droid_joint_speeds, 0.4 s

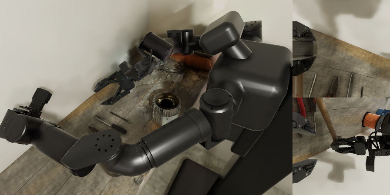R joints -72 -10 68 -111 -57 62 -22, 461 242 223, 56 69 -46, 82 -36 45, 59. L joints 96 120 100 -58 24 6 -70, 595 425 121, 31 -41 -86, -94 -29 -20, 36. Camera -19 613 816, 38 -58 -72, -85 -53 -1

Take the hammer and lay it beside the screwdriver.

[0.00, 0.00, 0.00, 0.00, 0.00, 0.00, 0.00, 0.42, -0.06, 0.04, -0.21, 0.28, -0.54, -0.57, -0.52, 1.00]
